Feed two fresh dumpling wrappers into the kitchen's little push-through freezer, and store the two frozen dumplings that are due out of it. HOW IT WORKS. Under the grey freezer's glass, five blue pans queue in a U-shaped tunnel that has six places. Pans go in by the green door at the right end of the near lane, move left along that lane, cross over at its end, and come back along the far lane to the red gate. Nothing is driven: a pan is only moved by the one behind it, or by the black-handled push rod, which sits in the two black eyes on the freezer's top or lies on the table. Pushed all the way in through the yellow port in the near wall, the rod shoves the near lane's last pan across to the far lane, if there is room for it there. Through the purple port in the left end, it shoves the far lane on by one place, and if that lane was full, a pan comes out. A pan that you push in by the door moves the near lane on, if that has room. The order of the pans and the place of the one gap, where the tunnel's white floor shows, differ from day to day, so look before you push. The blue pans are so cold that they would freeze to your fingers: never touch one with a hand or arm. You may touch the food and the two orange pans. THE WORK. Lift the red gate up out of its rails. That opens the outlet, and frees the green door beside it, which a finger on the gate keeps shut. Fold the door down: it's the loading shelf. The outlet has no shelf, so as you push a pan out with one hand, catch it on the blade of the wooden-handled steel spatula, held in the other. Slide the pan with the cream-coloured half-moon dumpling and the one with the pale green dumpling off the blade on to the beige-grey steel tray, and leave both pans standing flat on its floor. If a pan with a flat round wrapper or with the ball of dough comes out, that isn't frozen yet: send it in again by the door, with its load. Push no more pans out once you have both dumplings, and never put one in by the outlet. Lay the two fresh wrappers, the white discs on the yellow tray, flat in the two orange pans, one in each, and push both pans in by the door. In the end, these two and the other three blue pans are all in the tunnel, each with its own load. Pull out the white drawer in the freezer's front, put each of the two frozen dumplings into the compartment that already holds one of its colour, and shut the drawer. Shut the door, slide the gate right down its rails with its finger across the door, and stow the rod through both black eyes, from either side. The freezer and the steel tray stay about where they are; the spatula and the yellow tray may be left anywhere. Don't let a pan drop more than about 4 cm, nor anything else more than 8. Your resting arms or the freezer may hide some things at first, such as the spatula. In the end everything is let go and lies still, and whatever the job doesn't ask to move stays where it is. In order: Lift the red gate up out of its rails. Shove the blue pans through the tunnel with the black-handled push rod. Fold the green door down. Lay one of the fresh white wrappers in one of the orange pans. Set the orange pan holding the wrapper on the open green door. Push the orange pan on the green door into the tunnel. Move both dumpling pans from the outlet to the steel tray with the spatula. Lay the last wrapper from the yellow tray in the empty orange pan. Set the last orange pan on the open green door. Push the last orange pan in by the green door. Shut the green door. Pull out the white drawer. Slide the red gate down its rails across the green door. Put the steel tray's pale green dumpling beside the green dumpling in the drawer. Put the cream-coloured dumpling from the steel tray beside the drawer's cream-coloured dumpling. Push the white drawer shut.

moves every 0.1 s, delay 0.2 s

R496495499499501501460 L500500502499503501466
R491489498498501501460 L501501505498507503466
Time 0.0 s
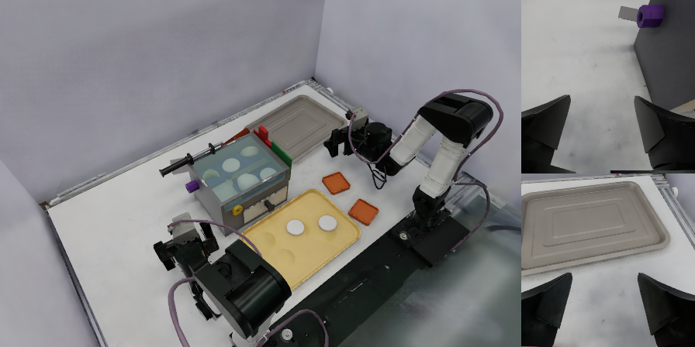C550 R567708468453523585588499548089 L452706368456522587588492546089

R482478493497500502462 L501497509497512506476
R473464492497499503489 L501492514498516509500
R474461496498500504493 L499487517499516510500
R475464495497501502500 L499481519501517511500
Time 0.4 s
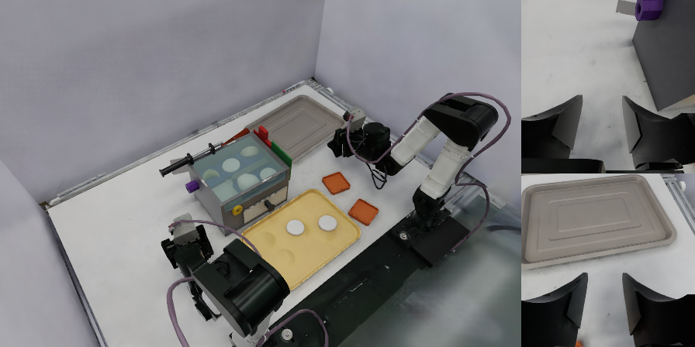C550 R565707465451527583586499551044 L453708368460524588590494543056

R478471492494502500500 L500479519501518512500
R475471489493501499500 L500478519501519512500
R474464490494501500500 L500475519501519513500
R475461491495502500500 L500474519501519514500
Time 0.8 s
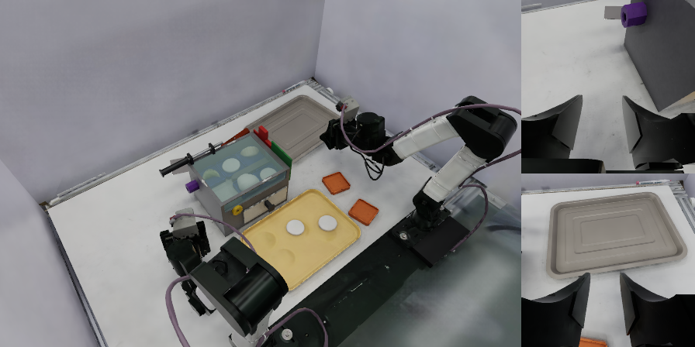C550 R555696461447527581584502554040 L452705372470522593595501531056

R477462490495502500500 L501474518501519514500
R475465489495503498500 L501472518501520515500
R475465488494503498500 L501471518501520515500
R477468490495504497500 L501473517501519514500
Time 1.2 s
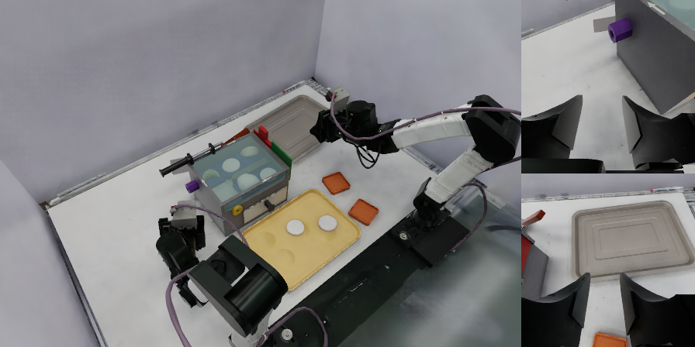C550 R546686457444530577582504557040 L451700376482520596598511516056

R477470491495504497500 L502474516500518514500
R478474490495505496500 L502476516500518513500
R477473489496505495500 L502477516500518513500
R474471487497505496500 L503476517500519513500
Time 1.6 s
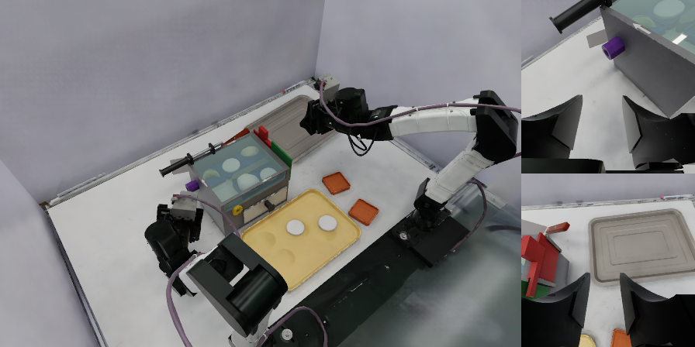C550 R536675453444534575581505558040 L450694381494519598597523501056

R472472487498505496500 L504477517499519513500
R472476487498506495500 L505480517499519512500
R470489487498506494500 L506481517498519512500
R468498486498505494500 L506481517498519512500
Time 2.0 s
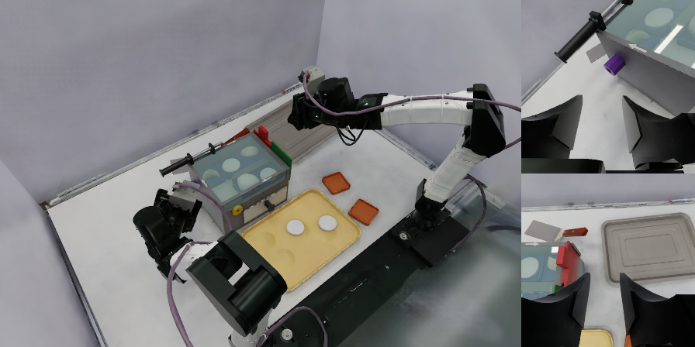C550 R526667447444538574581504559040 L449687386506519598593536488056

R473505488498505495500 L507483516498518511500
R473507491499504498500 L509482519498521513500
R472503494500504502500 L512482522497523514500
R477499497501503504500 L514482526497525515500
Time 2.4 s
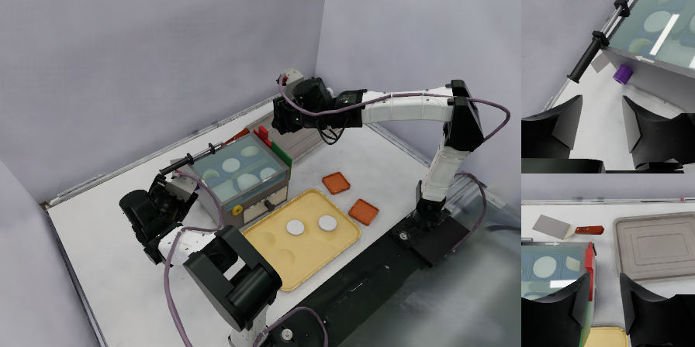C550 R514668441447543572580500559040 L447680391516522596585547476056

R481497497501502504500 L516484527496526514500
R491493500501502503500 L519491525495526512500
R495488503502503503500 L520498521495525510500
R497486504502503503500 L522502515495521507500
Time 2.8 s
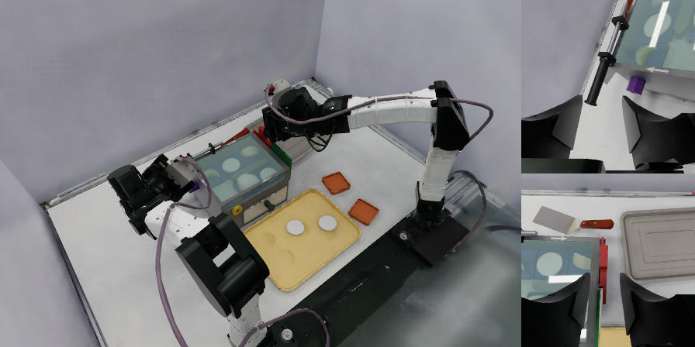C550 R509673439447546571580498560040 L446674399529528592569560460056

R497486504502503503500 L521505510495518504500
R498488504502503503500 L520503508496515503500
R498488504502503503500 L517501508497513502500
R498488504502503503500 L515500508497512502500
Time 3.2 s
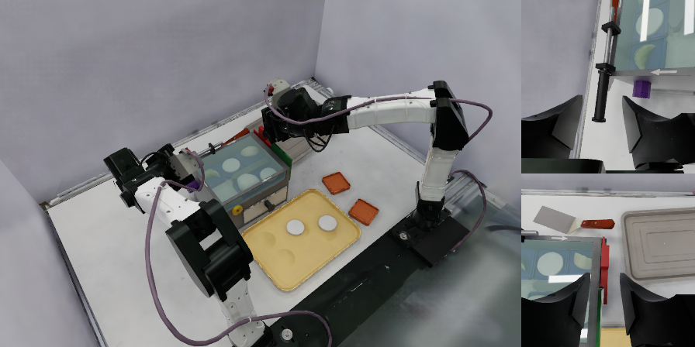C550 R509673439447546571580498560040 L447675405540537584555564446056

R498488504502503503500 L514499507498510501500
R498488504502503503500 L513499507498509501500
R498488504502503503500 L512497503499507499500
R498490503501502502500 L509494502500505498500
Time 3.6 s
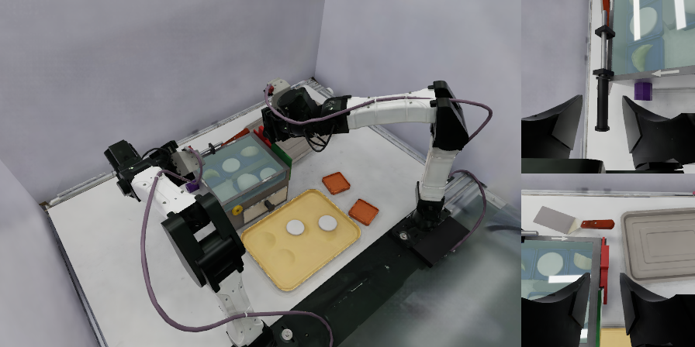C550 R509672439447546571580498560040 L449676408545541579548564440056

R499496502 L508493501501503498500
L507493501501503498500
L507492501501503498500
R501502500 L507492501501503498500
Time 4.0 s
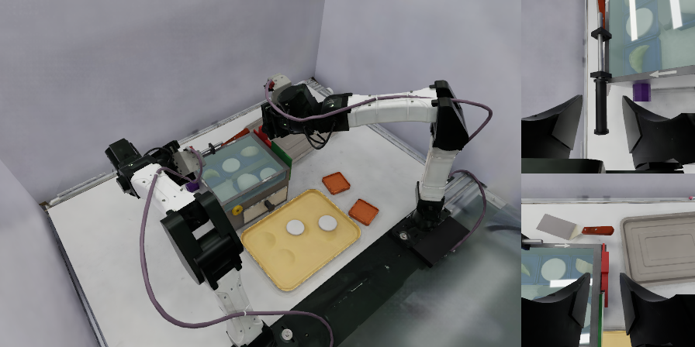C550 R508669440447544573581499559040 L449676408547542578546564438056

R501502500 L507492501501503498500
R500502500 L507492502501502498500
L507492502501502498500
L507492502502502498500
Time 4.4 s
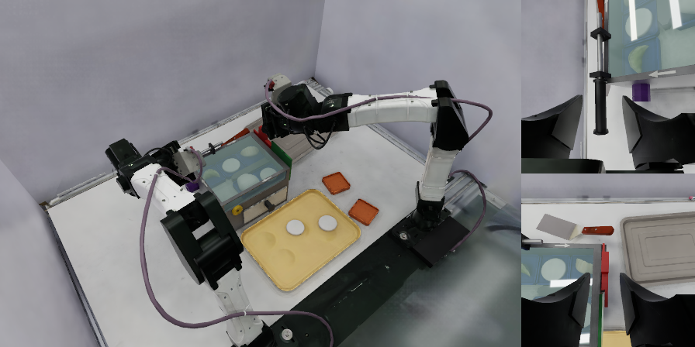C550 R508669440447544573581499559040 L450676408547542578546564438056

L506492502502502498500
L507492502502502498500
L507492501501502497500
L507493501501502497500
L508493501501502497500
L507493501501502497500
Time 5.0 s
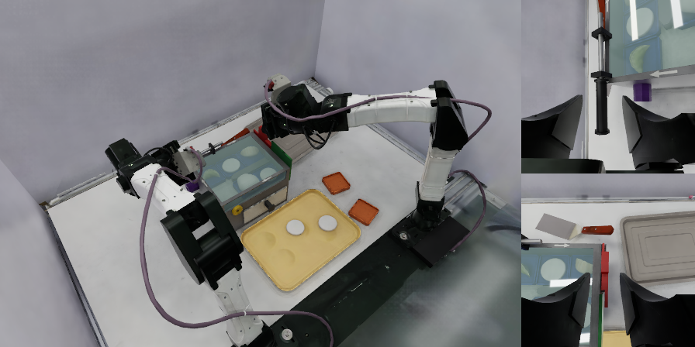C550 R508670440448544573581499559040 L449676408547542578545565438056

L507493501501502497500
R497505503 L506500505500502496500
R494512505500498500500 L505506508500501495500
R492516508 L503513513500500495490
R490517511 L502518518499499495490
R489518512 L503518521500500496492
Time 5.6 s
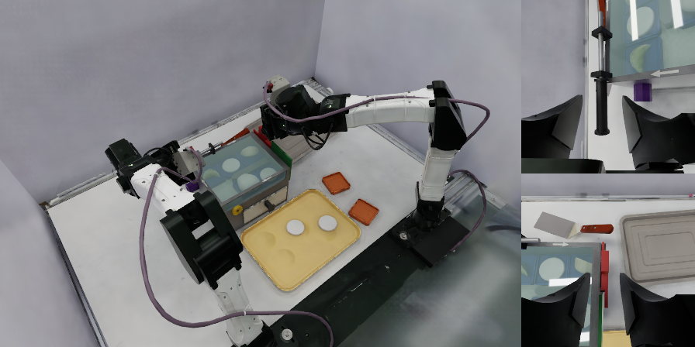C550 R507671440448545573581499559040 L449677409546541578546565439055

R490518512 L503515521
R492516509 L503509516501501498500
R493514507501497500500 L504504512
R493512506501497500500 L504498509
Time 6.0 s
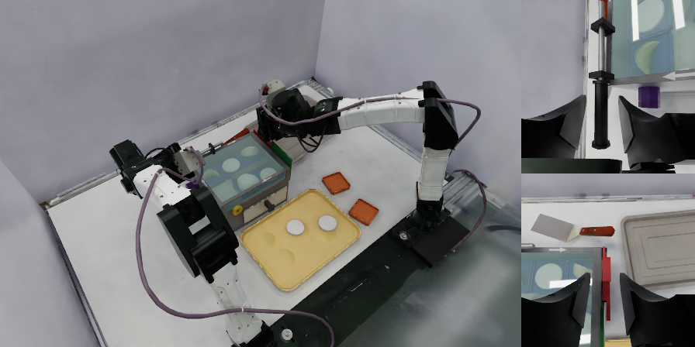C550 R505675443449545573582499558040 L448683414546541579547564439046

R494512507501497500500 L506498508501502498500
R495512507 L507500507500502497500
R496511507 L508500503500502496500
R495510507500498501500 L509497501500503497500
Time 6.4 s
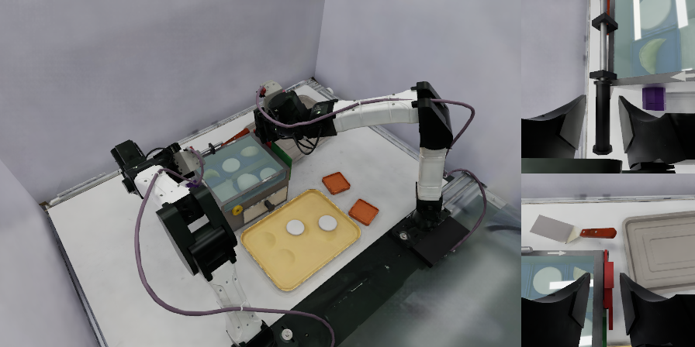C550 R503678444448544574582499558040 L447683416545540579547565440046

R498507504 L509495501501503497500
R501505502500499500500 L509495500500503497500
R502503500 L509496500500503497500
R502503500 L509495500500503497500
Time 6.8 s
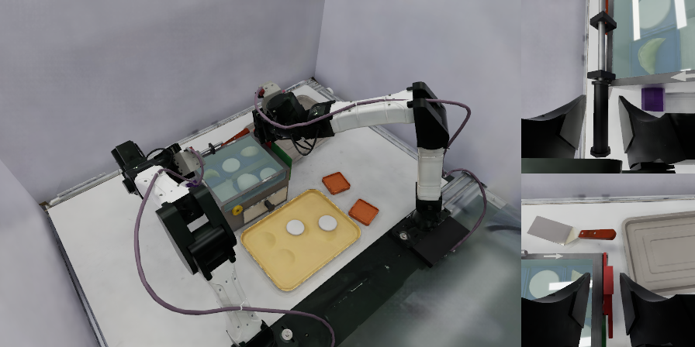C550 R502679446449544574582499557040 L447684416545541579547564440046

R502503501 L509495501501503497500
R502503501 L509495501501503497500
R502503501 L509495501501503497500
R502503500 L509495501501503497500
R502503501 L509495501501503497500
R502503501 L509495501501503497500
R502503500 L508495500501503497500
R502503500 L507496500500502498500
R502503501 L504496500
R502503500 L502497500
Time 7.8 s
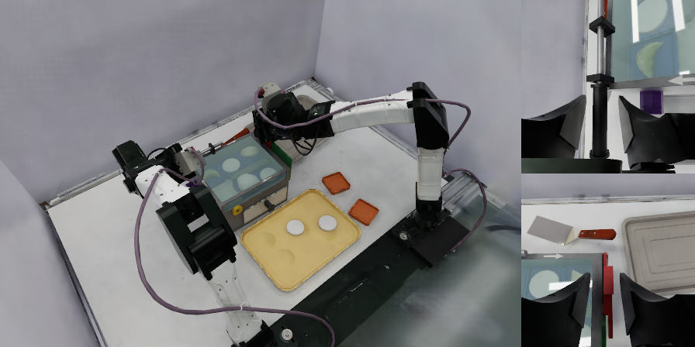C550 R502679446449544574582499557040 L448684416547540579547564439046

R502503500 L501496501
R502503500 L501496501
R502503500 L501496501
R502503501 L501495501
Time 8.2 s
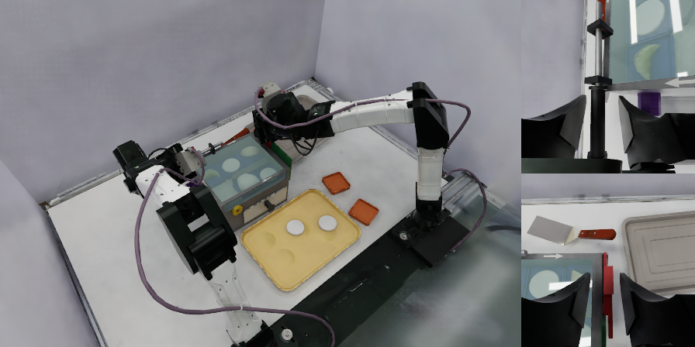C550 R502679446449544574582499557040 L449684416548540578548563439046

R502503501 L500496501
L500495501
L500496501
L500496501
R500499500500498500460 L500493501502501500500
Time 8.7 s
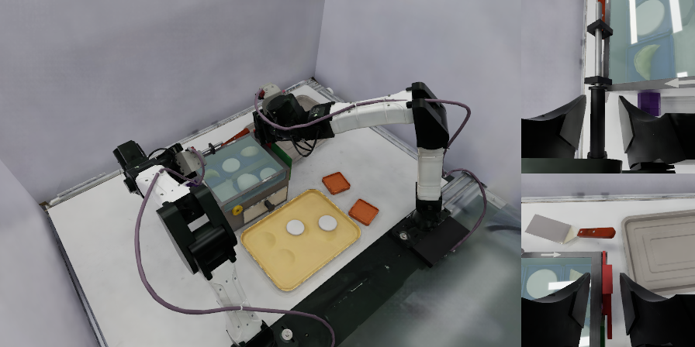C550 R503680446449544574582499557040 L449684416548540578548563439046

R500499500500498500460 L501491502
R500497500500499500474 L501491502
R500497499500499500489 L500492502
R500497499500499501489 L500494501
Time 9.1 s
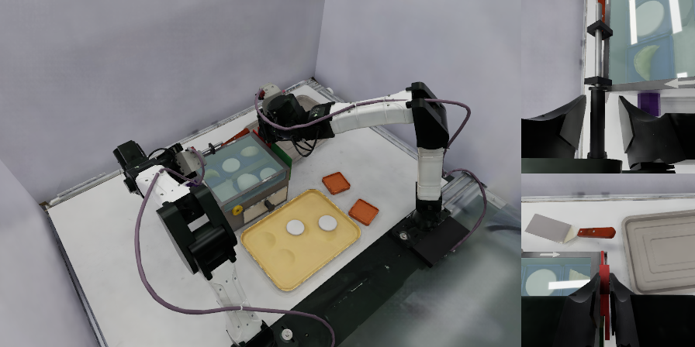C550 R503681446449544574582499558012 L449684416548540578548563439046

R500497499500499501489 L500496501501500500500
R502488500500500501490 L499496501
R503478500500501501490 L499496501
R504467500 L499496501
R504456500500502501490 L499496501
R502449500500502501490 L500496501
R502449500500503500490 L499496501
R502446497 L499496501
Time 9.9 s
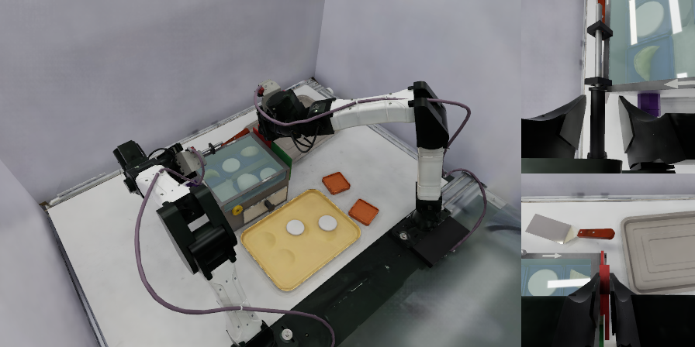C550 R503677446449545573582498558012 L449684416549539578548563439046

R501445495 L499496501
R500453494 L499496501
R495468487497503504490 L499496501
R489484478494503505490 L499497501
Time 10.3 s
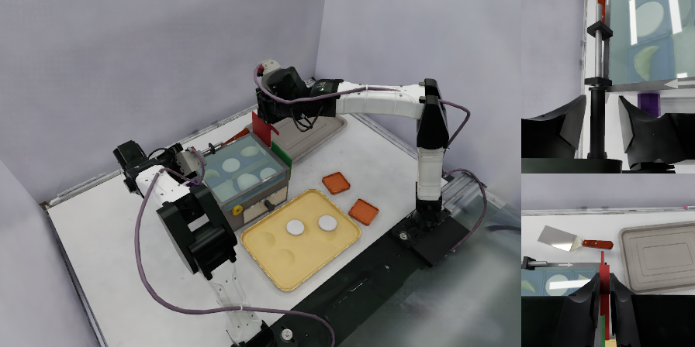C550 R502660446449544574582499557012 L449684416549539578548563439046

R493499482490503510490 L499497501
R499501491487503516490 L499497501
R507501501486504522490 L499497501
R510496505485504527490 L499497501
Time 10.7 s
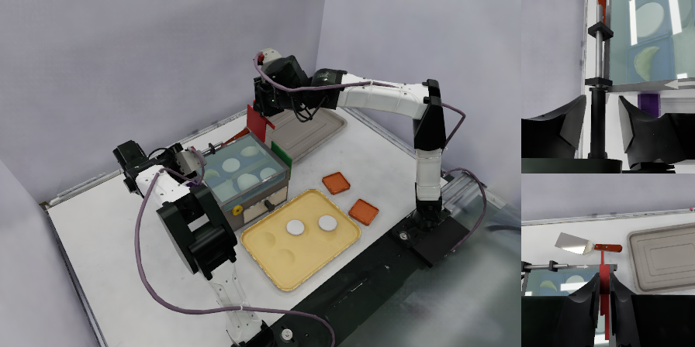C550 R499654442447544572582507556012 L450684416549539578548563439046

R507482507485504533490 L499498501
R502472505486503537490 L499498500
R499473502486501538490 L499498500
R498478501486501537490 L499498500
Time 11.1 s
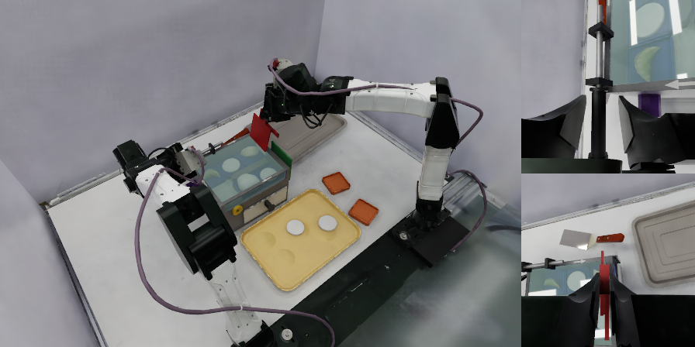C550 R504661444444546569583527549012 L449684416549539578548563439046

R496483500486500536490 L499498500
R495484500487500536490 L499498500
R495485499487501536490 L499498500
R495484499487501536490
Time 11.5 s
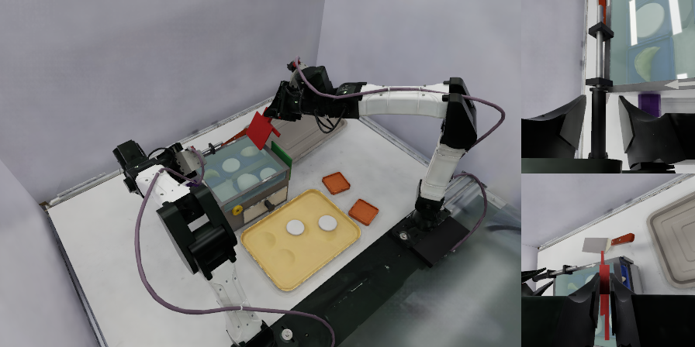C550 R507663446435540565574554540012 L449684416549539578548563439046

R494485499487501535490
R493486499487501535490 L499498500
R493490499487501535490
R492492498486502534490
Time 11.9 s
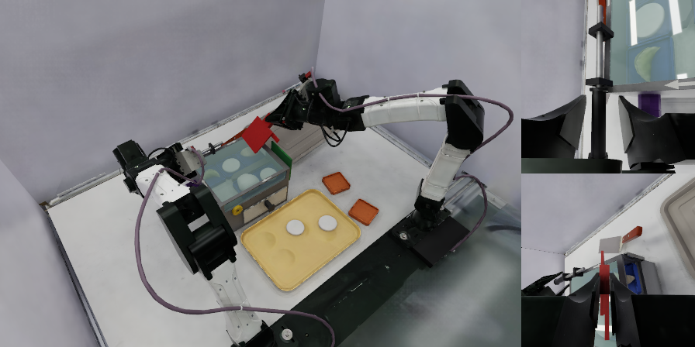C550 R508669446429534562560574529012 L449684416549539578548563439046

R490491497487502534490
R489492497487502534490
R490497498488503532490
R492501499488504529490
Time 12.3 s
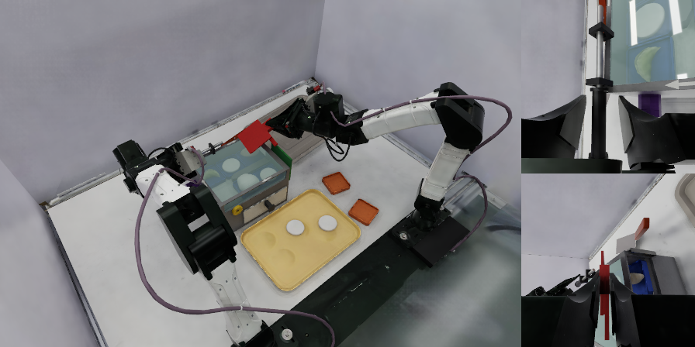C550 R508672446425524561541590515012 L449684416549539578548563439046

R493500500492503524490
R494496501495502520490
R496494501497501516490
R497494501499500512490
